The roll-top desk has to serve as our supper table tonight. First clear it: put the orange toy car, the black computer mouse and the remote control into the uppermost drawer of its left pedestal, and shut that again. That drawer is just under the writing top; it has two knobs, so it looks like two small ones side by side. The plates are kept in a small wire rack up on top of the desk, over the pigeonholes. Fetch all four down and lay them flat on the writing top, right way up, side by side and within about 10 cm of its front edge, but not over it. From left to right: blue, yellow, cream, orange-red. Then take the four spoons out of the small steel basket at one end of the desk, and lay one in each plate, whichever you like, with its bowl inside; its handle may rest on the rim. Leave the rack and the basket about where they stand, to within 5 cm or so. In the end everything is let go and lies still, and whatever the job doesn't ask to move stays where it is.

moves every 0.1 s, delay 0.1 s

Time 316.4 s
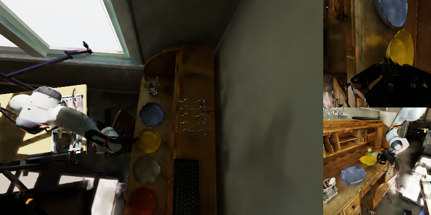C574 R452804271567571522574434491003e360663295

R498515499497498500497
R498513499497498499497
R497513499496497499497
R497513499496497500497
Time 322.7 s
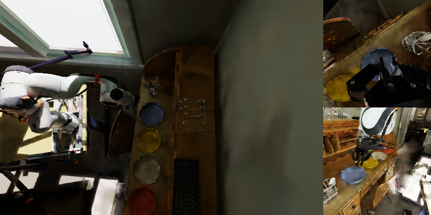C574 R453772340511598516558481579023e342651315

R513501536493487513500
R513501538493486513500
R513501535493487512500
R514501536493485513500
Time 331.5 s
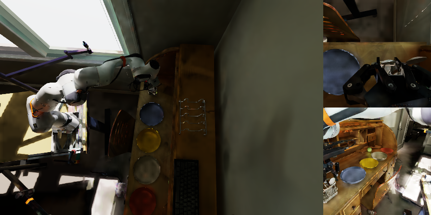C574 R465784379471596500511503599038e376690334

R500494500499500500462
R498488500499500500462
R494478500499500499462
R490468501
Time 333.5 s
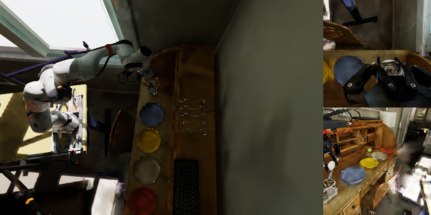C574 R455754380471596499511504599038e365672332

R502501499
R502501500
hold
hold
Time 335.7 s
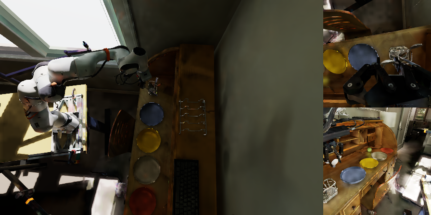C574 R466760365497598481532519593038e359666332

R496525460488512481490
R496525460489512481490
R496525460490512480490
R497526461491512479490
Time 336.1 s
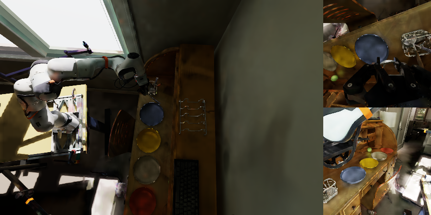C574 R471769354514593467547523585038e356664334

R497526461492511479490
R497527462493511479490
R498528463494510478490
R500530464494510478490
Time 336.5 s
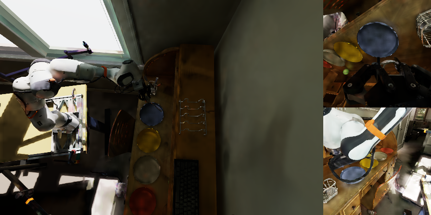C574 R474776343531584456561518577038e354665336

R502532465495510478490
R503535466495509478490
R504537467495509479490
R501530475496507485490e507520521
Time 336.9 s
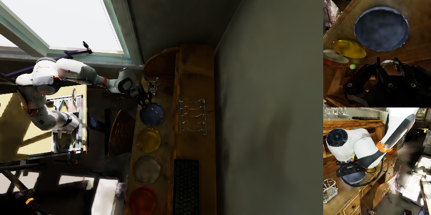C574 R477784332545571447571507570038e355669342

R499536482498505489490
R499540487499503492490
R501543489499503493490
R501537491499502495490
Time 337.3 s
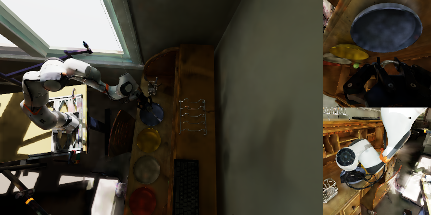C574 R477794328549565442575502566038e358676348

R502535494499501497490
R501531497
R501528497
R500525497
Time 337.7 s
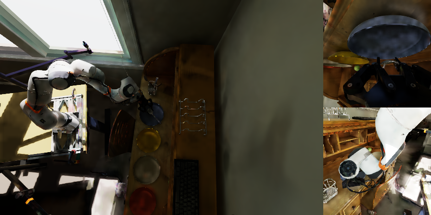C574 R477803327550563441576501565038e360683352

R499521497
R499518497
R499516497
R498515497
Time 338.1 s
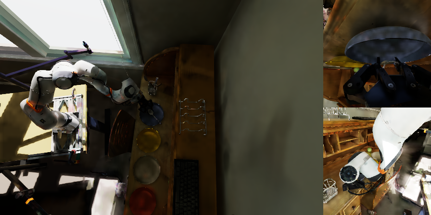C574 R478808327551562441576501565038e362687354

R498515496
R498515496
R498513496
R498510496
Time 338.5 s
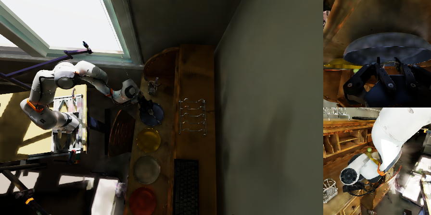C574 R478810327551562440576501566038e362689355

R497508496
R497507496
R497506495
R497506495
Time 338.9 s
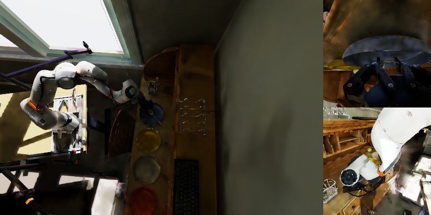C574 R478811327551562441575500566038e363690355

R497504496
R496503498
R496502501
R496501502
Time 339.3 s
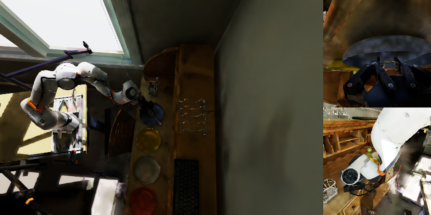C574 R478812326551563441575500566038e364691354

R496500501
R497499500
R498498499
R498498499
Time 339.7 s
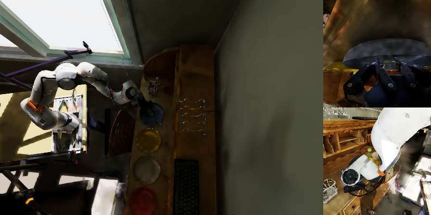C574 R478813326551563442576500566038e364690354

R498497500
R499497500
R499497500
R499498500
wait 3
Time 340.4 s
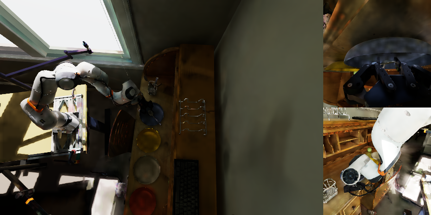C574 R477812326551564442576500565038e363690354

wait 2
R500499500500500500516
R500499500500500500516
R500499500500500500516
R500500500500500500511
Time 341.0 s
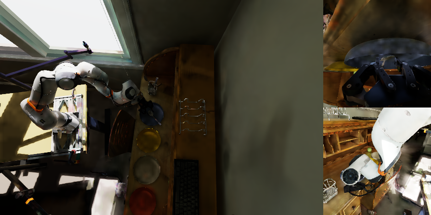C574 R477812326551564442576500565052e363689354

R495479505
R491458510
R491440523501495503500
R490430533501491506500
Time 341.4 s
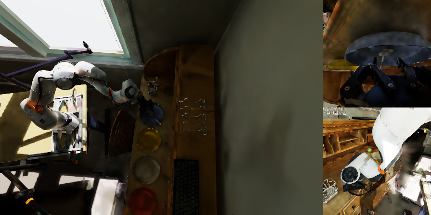C574 R477805329551564442575499566054e361684352

R495437541503485510500
R498449544504481513500
R502460544505479515500
R505468544506478515500
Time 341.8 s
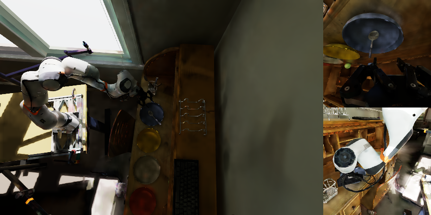C574 R478786343555570453562503578054e355671345

R509471545506477515500
R512471547506476514500
R516471549507475512500
R518471551507474511500
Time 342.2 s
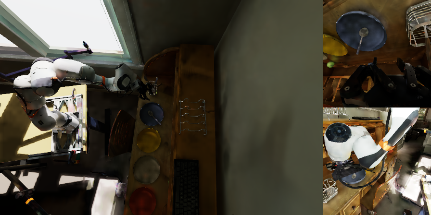C574 R480776356553579470542507590054e354664336

R519472550507474510500
R520473550507473509500
R520474550507473508500
R521475550507474508500
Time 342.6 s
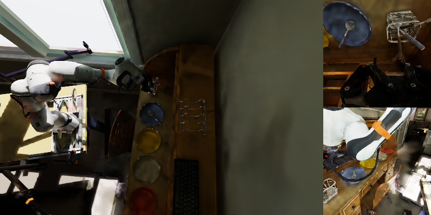C574 R483764371550586489516503599054e355662330

R517486535505482506500
R513498520502490504500
R509508508501496503500
R507514504501499503500
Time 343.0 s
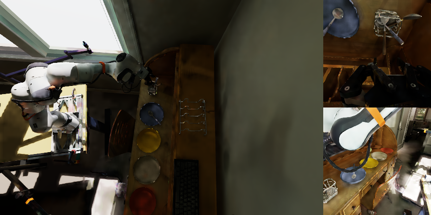C574 R486757379549587499500500600054e356662327

R506515503
R507515503
R507513503
R506509502
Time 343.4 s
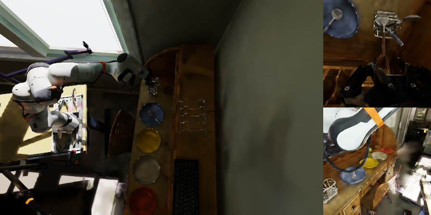C574 R486760379547588500500500600054e358663327

R504504501
R502500500
R500497500
R499497499
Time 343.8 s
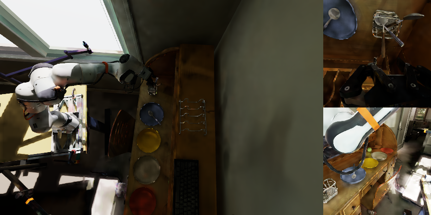C574 R488761380547589501500499600054e359665328

R498498499
R497499499
R497499499
R497499499
R497499499
R497499499
R497499499
R497499499
R497499499
R497500499
R497500499
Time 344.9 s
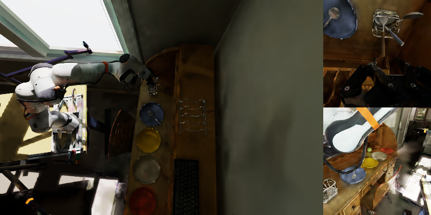C574 R488761380547588500500499600054e359665328

R498500500
hold
hold
hold
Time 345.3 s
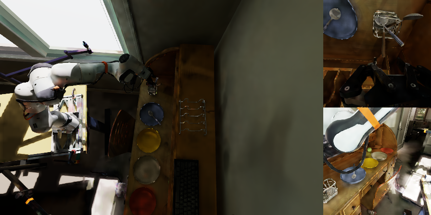C574 R487761380546589500500499600054e359665328

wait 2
R505515500500502497480
R509529500500503495480
R513539501500505493483
R518542502500504494492
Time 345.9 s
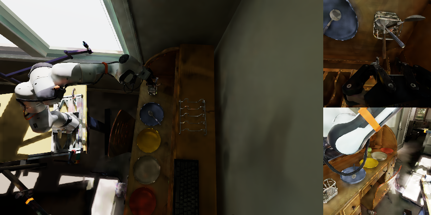C574 R487765379548588499502500600034e360666329

R521538504501503495500
R523529504501501496500
R525521504501501496500
R525516505501501496500
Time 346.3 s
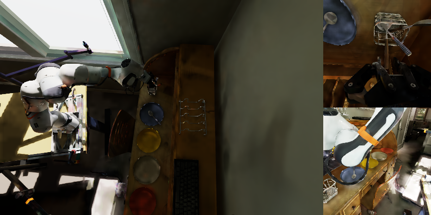C574 R489775378548588498504501600034e363670332

R524513505501501496500
R522512505501501496500
R521512505501501496500
R520512505501501496500
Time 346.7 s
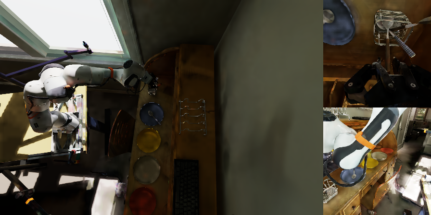C574 R491778378548587497504501600034e365673333

R520512505502500496500
R519510505502500496500
R517508504502500496500
R516506503501501497500
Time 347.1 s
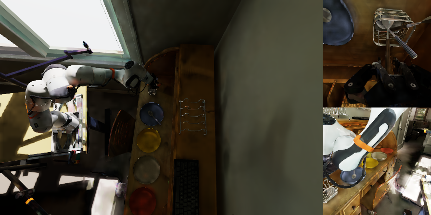C574 R493780379549587497504501600034e366675333

R515504503501501497500
R514503503501501497500
R514504503501501497500
R512504502
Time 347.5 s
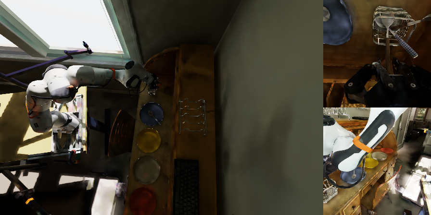C574 R494780379550587497504501600034e367676334

R509504502
R506502501
R502500501
hold
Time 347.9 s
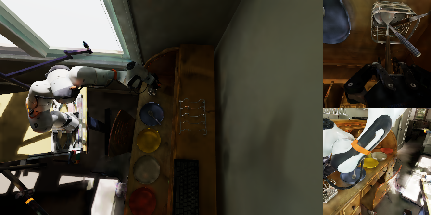C574 R497782379551586498505500600034e369678334

R498498500
R498498500
R497499500
R497499500
R497499500
R497499500
R497499500
R497499500
R497499500
R497499500
R497499500
R497499499
R497500499
R498500498
R498500499
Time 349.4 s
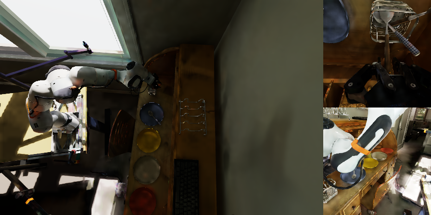C574 R496781380551586498505500600034e369678334

hold
hold
R500501500500500500466
R501501500500500500466
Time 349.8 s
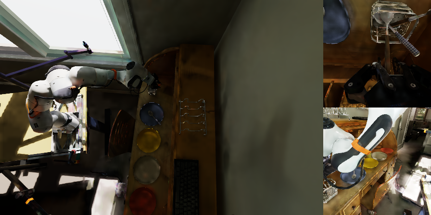C574 R496781380551586498505500600033e369678334

R501501500500500500468
R501501500500500500477
R505493501500500500486
R509485502500500500487
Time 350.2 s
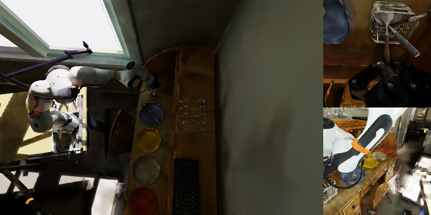C574 R496781380551586498505500600014e368678334

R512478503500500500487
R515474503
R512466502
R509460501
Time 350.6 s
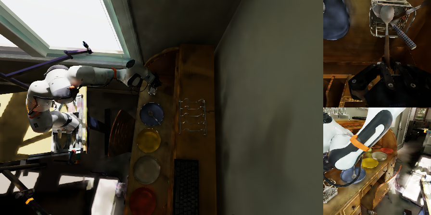C574 R499774380553585497506500600014e367676333

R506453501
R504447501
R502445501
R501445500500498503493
